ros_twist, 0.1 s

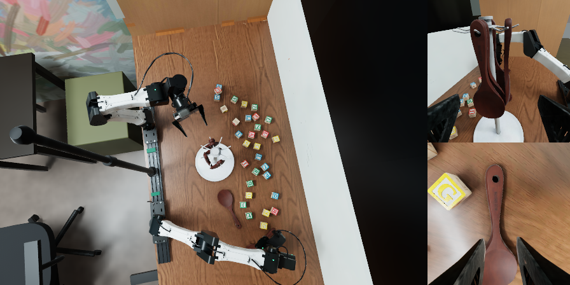R 507 -425 69, 16 4 -99, 58 -81 7, 35. L 259 114 347, 36 -93 -9, -93 -35 -7, 91. Camera 299 -120 1261, 3 18 -98, 99 -15 0

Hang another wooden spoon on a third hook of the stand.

right_twist: {linear: {x: -0.005, y: 0.032, z: -0.086}, angular: {x: -0.03, y: 0.18, z: -0.03}}
right_gripper: {position: 0.036}
left_twist: {linear: {x: 0.000, y: 0.000, z: 0.000}, angular: {x: 0.00, y: 0.00, z: 0.00}}
left_gripper: {position: 0.092}
